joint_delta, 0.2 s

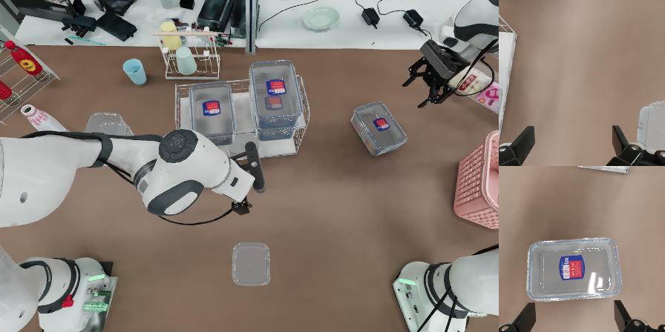R joints -5 17 -3 -108 20 114 -127, 577 -530 190, -12 33 -94, 94 34 0, 88. L joints -39 3 -26 -140 -10 161 24, 244 17 172, 7 -33 -94, -98 -21 0, 88. Camera 1 4 909, 40 1 -91, 1 -100 0

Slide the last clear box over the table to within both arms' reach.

R477561493526498523448499 L484561511494564569446499
